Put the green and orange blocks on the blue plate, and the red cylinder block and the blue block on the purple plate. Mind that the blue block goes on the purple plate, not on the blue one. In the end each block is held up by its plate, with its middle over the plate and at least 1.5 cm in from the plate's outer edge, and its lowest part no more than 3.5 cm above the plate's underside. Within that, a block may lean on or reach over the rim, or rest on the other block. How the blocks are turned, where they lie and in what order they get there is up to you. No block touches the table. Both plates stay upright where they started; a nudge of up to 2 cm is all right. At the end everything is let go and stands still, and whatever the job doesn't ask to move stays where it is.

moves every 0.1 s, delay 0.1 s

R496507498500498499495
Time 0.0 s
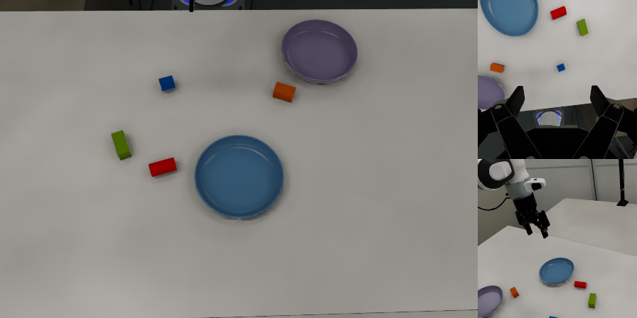C566 R473622368490599502401489503088e481584481

R491513496500495499495
R479531490500492498488
R468546485500490497492
R459562481500488496484
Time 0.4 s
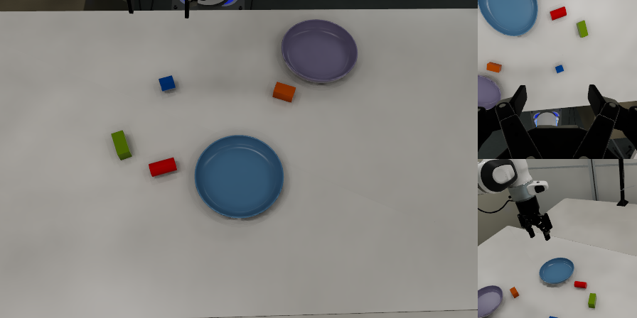C566 R470626366489599503401489499079e480584481

R455573479500486495491
R456579479500485494487
R458581480499485494500
R462581482499485494500
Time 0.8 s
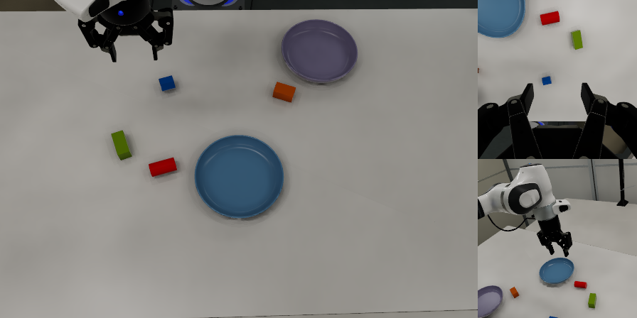C566 R457647360492600503401493486064e478586477

R465581483499485494500
R468582483498486495500
R470583483498487495500
R474579485498488496500
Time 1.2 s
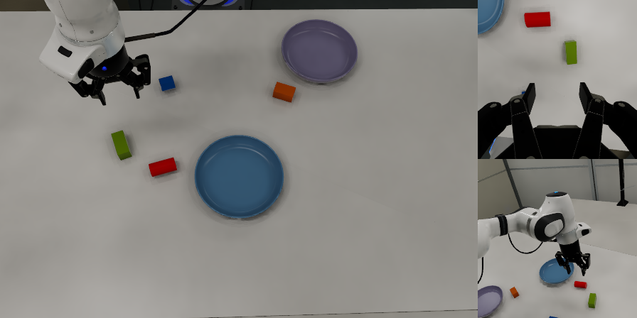C566 R445672355496600502404497473062e474589470

R477575486498489496500
R483557489498493497500
R489541491498496497500
R495520493498498498500
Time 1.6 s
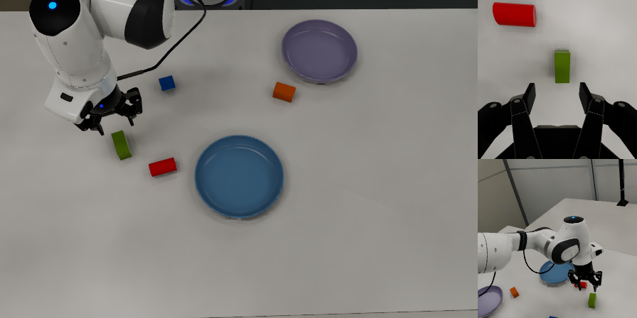C566 R438695353498600502407499464062e471594463

R498506495498498498500
R500498496497499498500
R500496496497499498500
R500496496498499499500
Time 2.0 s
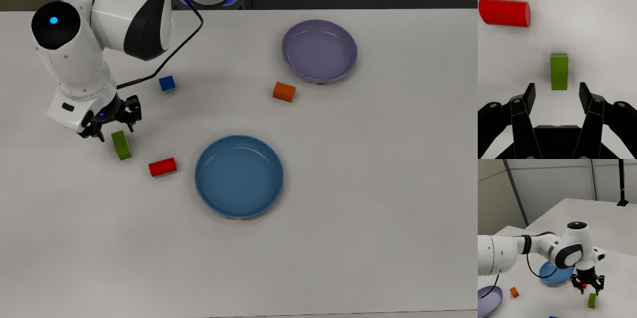C566 R437699352499600502407500463062e470596460

R500497497
R500497498
R500497499
R500497499
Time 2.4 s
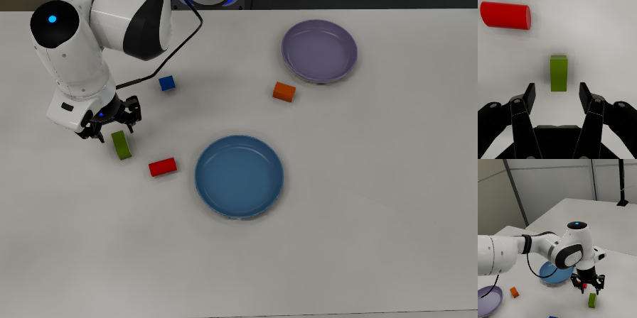C566 R437699351499600501407500462062e470596461

R500498500
hold
hold
hold
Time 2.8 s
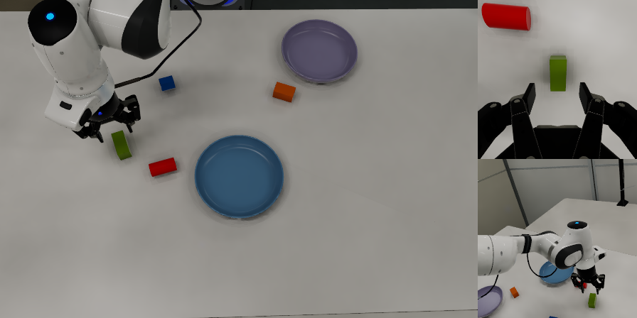C566 R437698351500600500407500462062e470596461

hold
R499507500
R497514499
R496528499
R496540498
R497542499
R499538499
R500528500
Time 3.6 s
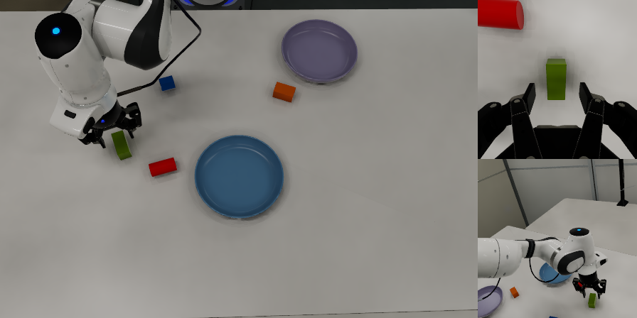C566 R436707351499600501407500462062e469598458

R501519501
R502511501
R502507500
R502505500
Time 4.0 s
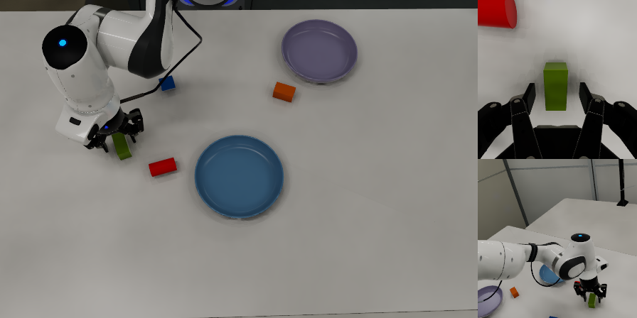C566 R436712351499600501407500462062e469600457

R502505500
R502505500
R502505500
R501504500499500499460
R501503500499500499460
R500502500500500500460
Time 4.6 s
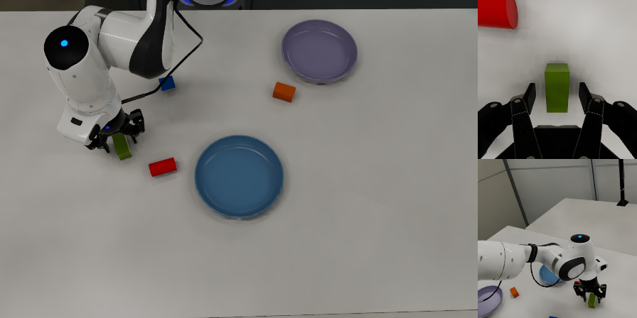C566 R437713351500600500407500462053e469600457

R499501500500500500460
R499500499500500500471
R499500499500500500472
R499500500500500500472
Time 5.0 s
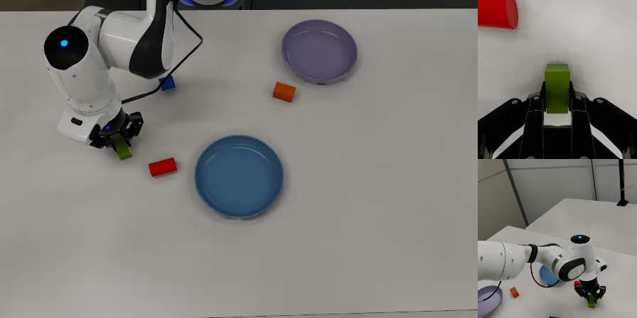C566 R437713351500600500407500462028e469600457

R499500500500500500472
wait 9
R501492499
R501485499
R505468498
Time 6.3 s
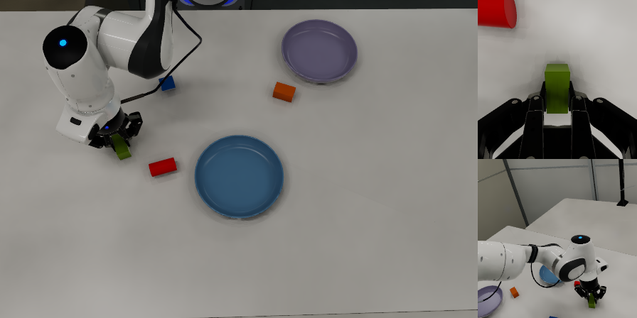C566 R436713351500600500407500462028e469599457

R509452497
R529445493
R548445488
R567458481
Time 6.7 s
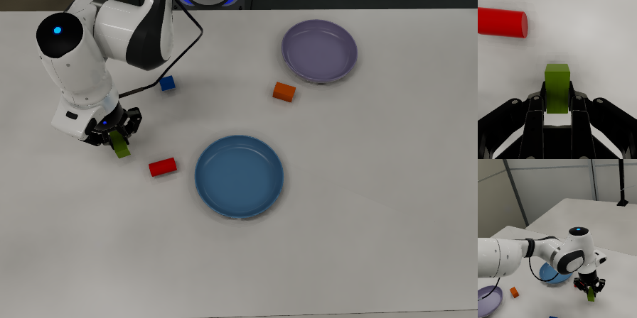C566 R440703348501600498408500461028e470598458

R579471477503502501490
R582484474503502502490
R579492472503503503490
R575501470503503503490
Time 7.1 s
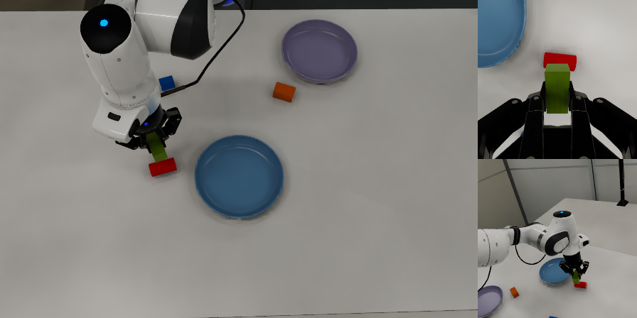C566 R464694341503600497409502460028e476598458

R573507468503503504490
R567517469503503504490
R561524470503503504490
R541531477503504504490
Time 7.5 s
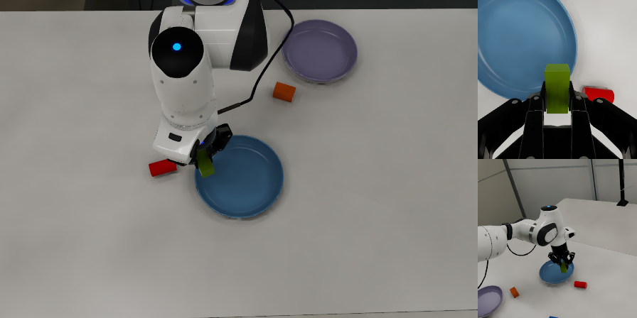C566 R489696333504600498409502459028e482603452

R523535483503504504490
R506530489502504504490
R497523492501503504490
R496514493500503504490
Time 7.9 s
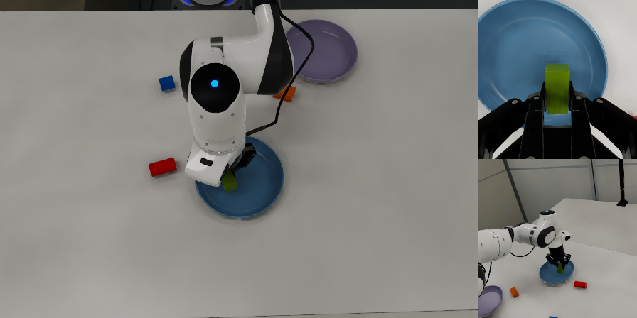C566 R498707329504600501408504460028e486611446

R496508494499503504490
R496504495499503504490
R496504495499503504490
R496502496499502504490
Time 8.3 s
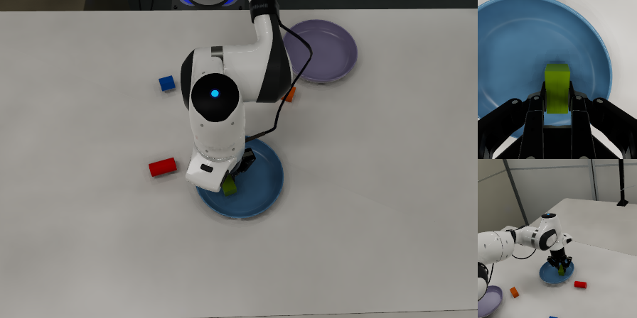C566 R498711329503600501408503460028e486612444

R496501496499502504490
R496500497500502504490
R496499497500502504490
R497499497500502504490
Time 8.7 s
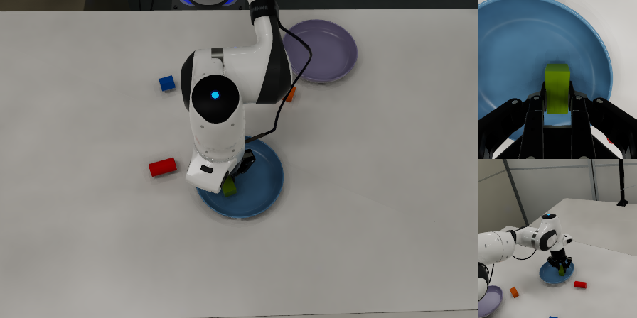C566 R498712329503600501408503460028e486613444

R498499497500502503490
R500499498500502502520
R501499500500501501520
R501500501500501501520
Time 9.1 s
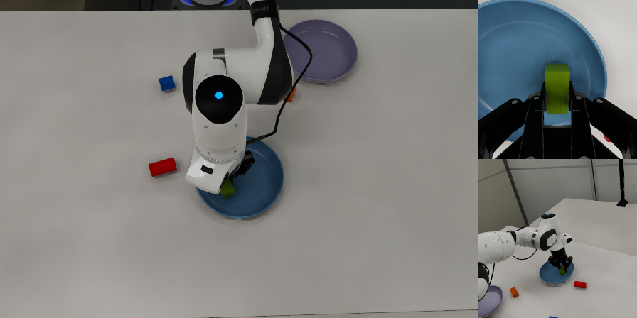C566 R497711328501600500408500462031e486613444

R500500501501500501513
hold
R498500502
R498500502
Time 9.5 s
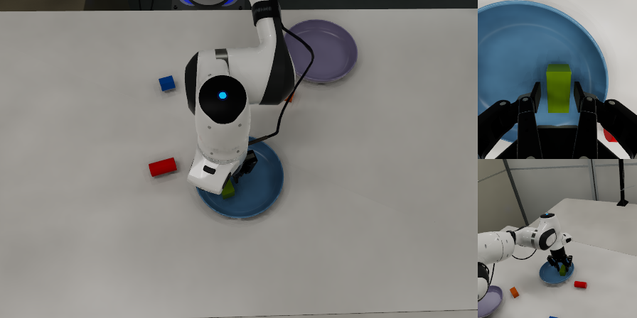C566 R498711327500600500407500462048e487613443

R498500502
hold
hold
hold
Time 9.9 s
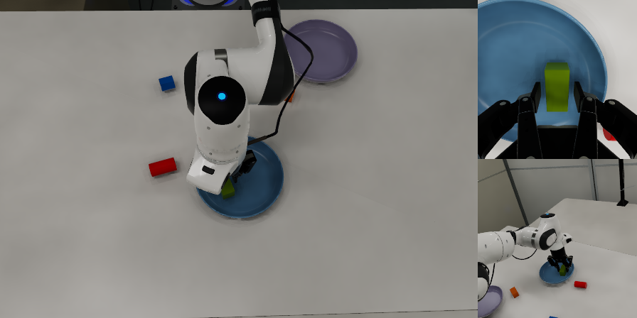C566 R497711328499600500407500462048e487613443

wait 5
R500491500
R500482500
R496468508
R492456517
R479456541500501499508
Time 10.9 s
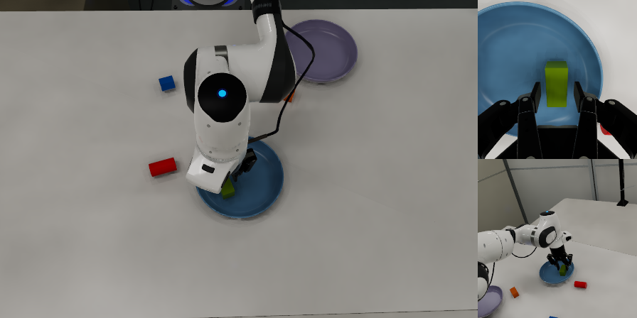C566 R497707327499600501407499462048e487612445

R468460564500501499508
R458473586500501499516
R454483599500500498508
R454492605498500498512
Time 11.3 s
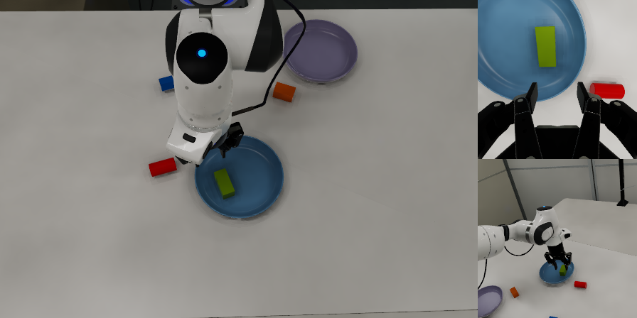C566 R487696339498600502406499465060e484601455

R456497607498500498505
R458501608497500498505
R460502607497500498500
R463506600496500498500
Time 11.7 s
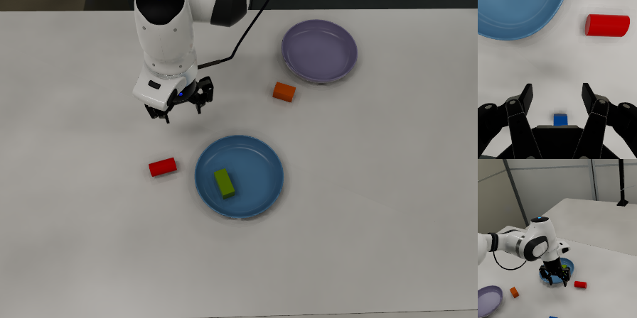C566 R472695365499600504406500467069e480587474

R465509594496500499500
R475513573495499499500
R484516554495499500500
R494512533495498500500
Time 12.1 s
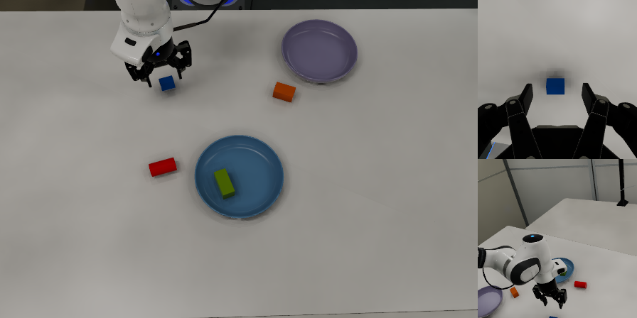C566 R461698388500600504405501469069e478581492

R499508518496498500500
R501503510496498501500
R500501506496498501500
R500500505496498501500
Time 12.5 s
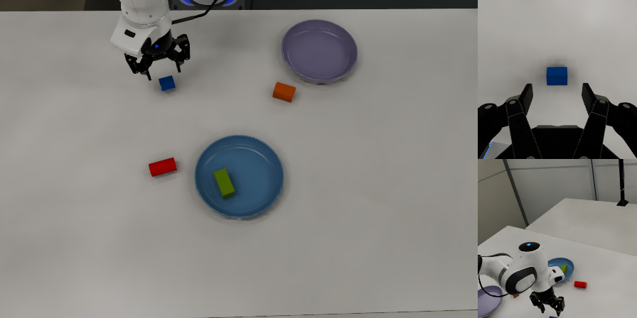C566 R460700393500600503405502469069e478580496

R500500505496498501500
R501499506497499500500
R500499505
R500498503
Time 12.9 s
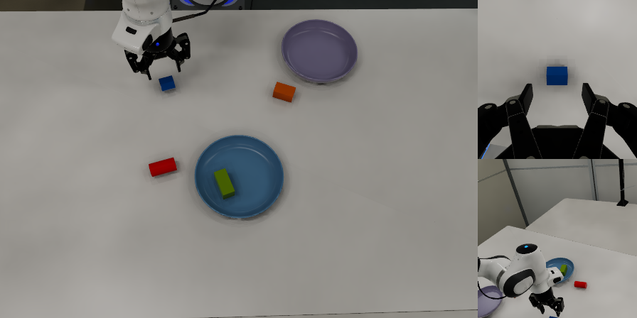C566 R460700394500600501405500468069e478580498

hold
hold
R501501498
R500502498
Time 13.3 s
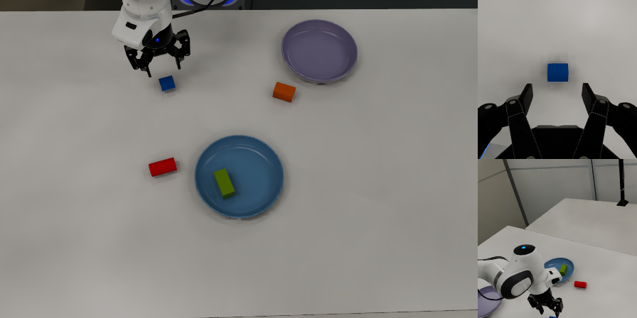C566 R460700395500600500405500467069e478579500

R500502498
R500502498
R500502498
R500502498
R500502498
R500501498
R500500498
R500499498
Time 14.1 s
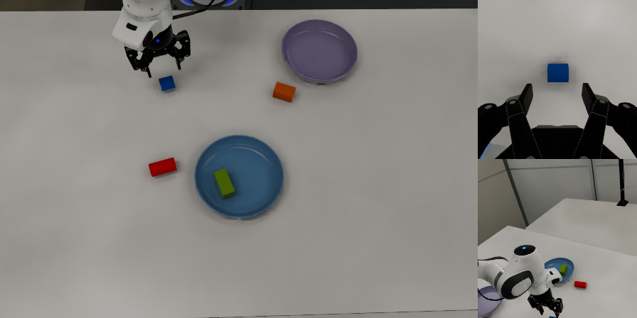C566 R460700395500600500405500467069e478579500

R500499498
R500499498
hold
hold
hold
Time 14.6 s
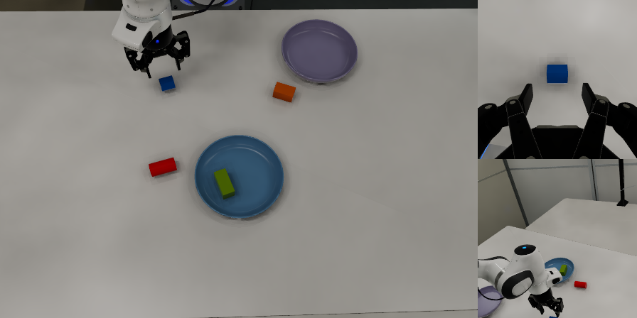C566 R460700394500600500405500467069e478580499

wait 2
R501506499500499500500
R501512498
R501523497500498500500
R501533498
R501533500
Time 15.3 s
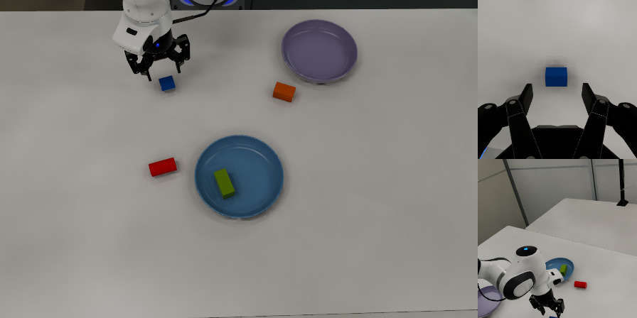C566 R460703394500600500406500467069e478580497

R502531502
R502522504
R502515505
R503507505
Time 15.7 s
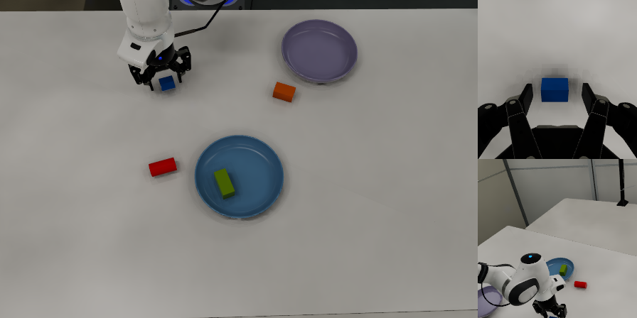C566 R460712393500600501406500467069e477581491

R503503505
R503501504
R503501504
R503501504
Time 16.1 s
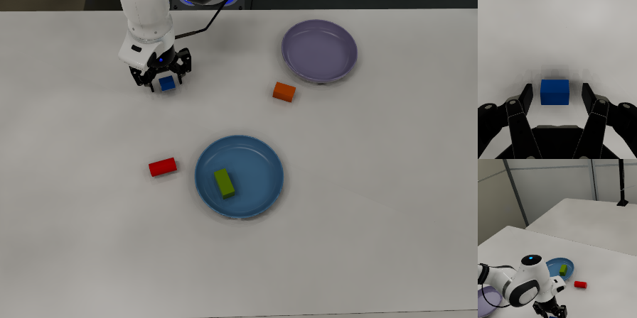C566 R460713393500600501406500467069e477581490

R502500504
R502499504499499500460
R502498503500499500460
R502497502500499500460
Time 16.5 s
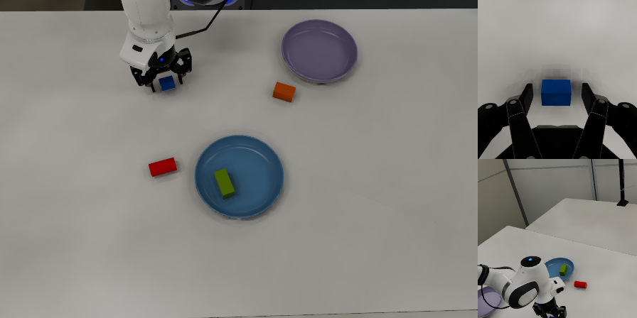C566 R460714394500600500406500466060e477581490

R501497501500499500460
R501498501500500500464
R500499501500500500466
R500500501500500500466
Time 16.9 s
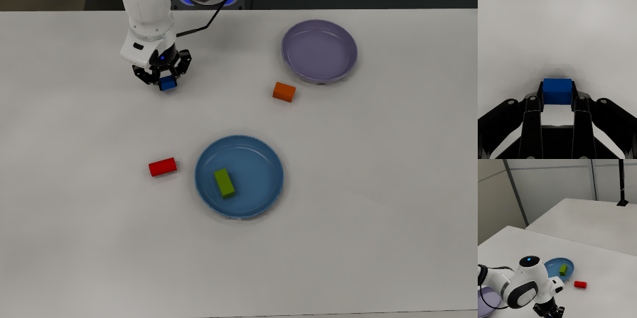C566 R460713394500600500406500465035e477581491

R500500500500500500466
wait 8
R499492500
R499484500
R504465501
R509449504
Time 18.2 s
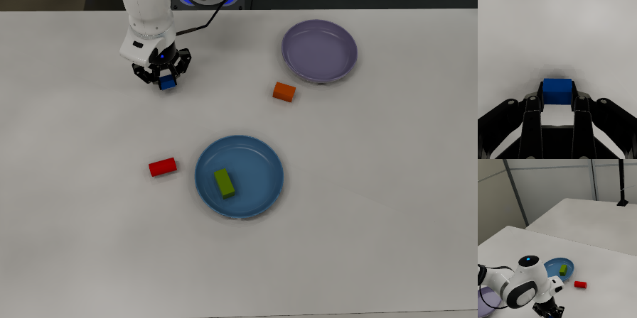C566 R460711394500600499406499465035e477581493

R531444510
R550445516
R571459522
R583472526
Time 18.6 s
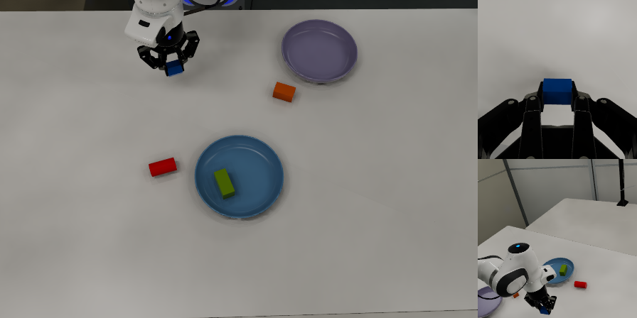C566 R469697395501600498407500463035e479579503

R587486530502503501490
R587495532502503501490
R585499532502503501490
R584500531502503501490
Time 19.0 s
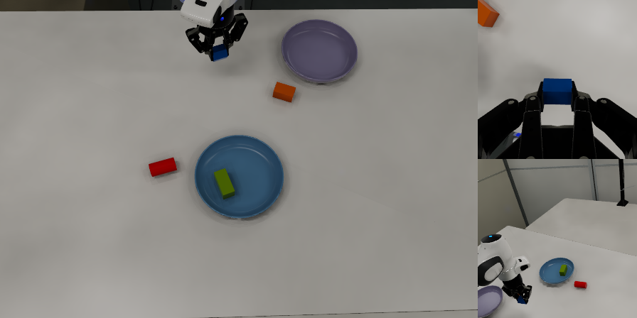C566 R496692402501600498407501462035e481579512

R583500530502504502490
R583500529502504502490
R583500528502504502490
R585500526502503501490
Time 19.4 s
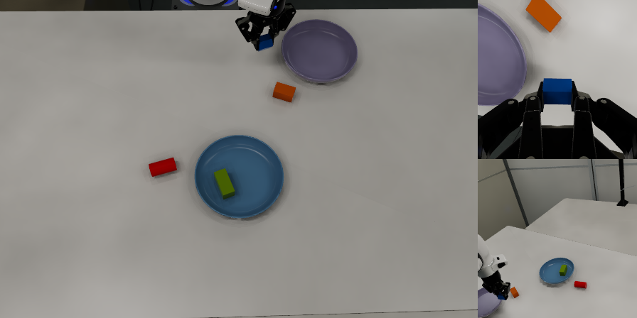C566 R523692411501600498407500462035e484579515

R586502523502503501490
R588507521502503501490
R584520518503504501490
R581531515503504501490
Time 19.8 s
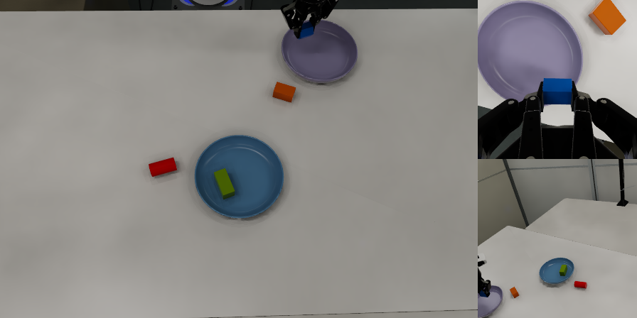C566 R547692420501600498407500462035e487579513

R560541506502503501490
R541547499502503501490
R522542493501503501490
R512535491501503501490
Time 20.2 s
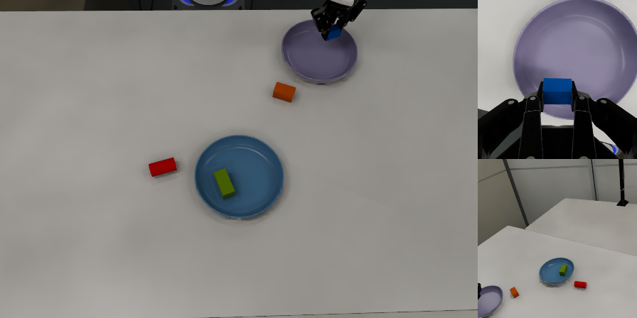C566 R564702425501600500407501463035e492580504

R508524492
R506516492
R505511492
R504510493
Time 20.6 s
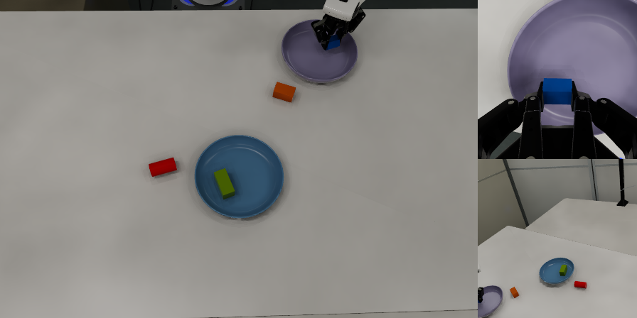C566 R565709425501600501407502464035e494581497

R504507493
R504506493
R503505494
R503504494
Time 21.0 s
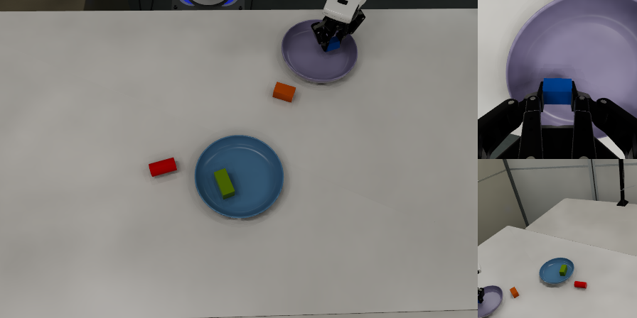C566 R565710424501600501407502464035e495581496

R503504494
R503504494
R504503494499501502520
R504502496499501501520
